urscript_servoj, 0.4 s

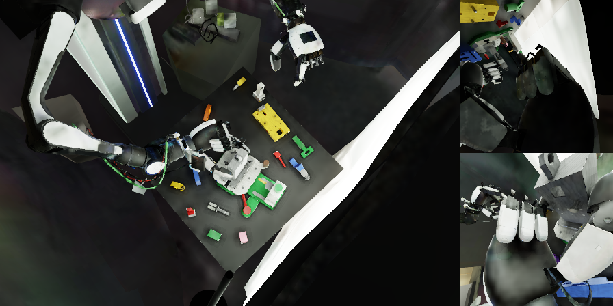R joints -44 -73 71 -36 49 -144, 499 -51 134, 88 17 -45, 19 -98 0, 63, tips 35 118 71, 38 30 79, 22 74 5, 36 74 -9, 47 74 -25. L joints 72 -33 52 -17 -64 31, 416 241 146, 9 -88 -46, 98 -1 22, 62, tips 43 -115 77, 41 -27 81, 28 -73 16, 41 -70 3, 56 -67 -11. Camera 691 -271 1244, -19 19 -96, 70 71 0
servoj([-0.7635, -1.2754, 1.2394, -0.6350, 0.8532, -2.5046]) # right
rq_move(84) # right
set_thumb([0.035, 0.118, 0.071]) # right
set_index([0.038, 0.030, 0.079]) # right
set_middle([0.022, 0.074, 0.005]) # right
set_ring([0.036, 0.074, -0.009]) # right
set_little([0.047, 0.074, -0.025]) # right
servoj([1.2634, -0.5802, 0.9110, -0.2904, -1.1175, 0.5429]) # left
rq_move(89) # left
set_thumb([0.043, -0.115, 0.077]) # left
set_index([0.041, -0.027, 0.081]) # left
set_middle([0.028, -0.073, 0.016]) # left
set_ring([0.041, -0.070, 0.003]) # left
set_little([0.056, -0.067, -0.011]) # left

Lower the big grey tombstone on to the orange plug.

servoj([-0.7657, -1.2760, 1.2400, -0.6357, 0.8485, -2.5048]) # right
rq_move(14) # right
set_thumb([0.032, 0.127, 0.071]) # right
set_index([0.037, 0.022, 0.079]) # right
rq_move(96) # left
set_thumb([0.043, -0.116, 0.077]) # left
